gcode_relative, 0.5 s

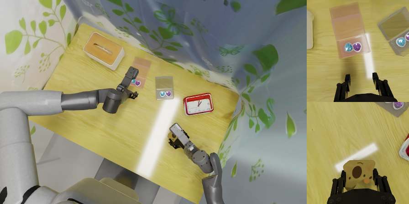R 347 -133 79, 21 46 -87, 91 -41 0, 55. L 453 165 115, 40 -1 -92, -2 -100 0, 49. Camera 308 -30 1096, 14 7 -99, 43 -90 0

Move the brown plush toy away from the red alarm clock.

T1 G91 G1 X16.1 Y68.1 Z-8.8 A0.0 B0.0 C12.2 S33.5
